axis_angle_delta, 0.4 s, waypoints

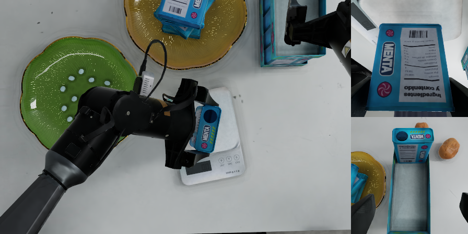R 445 -245 251, 64 -1 -77, 2 -100 3, 99. L 269 -66 135, -15 -61 -78, 97 -23 -1, 80. Camera 288 -29 805, 0 2 -100, -4 -100 -2

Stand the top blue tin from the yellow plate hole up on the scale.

right position: 0.0 0.0 0.0; gripper: 10.0
left position: 0.0 -0.5 -1.1; rotation: -0.03 0.23 0.97 1.3; gripper: 7.4
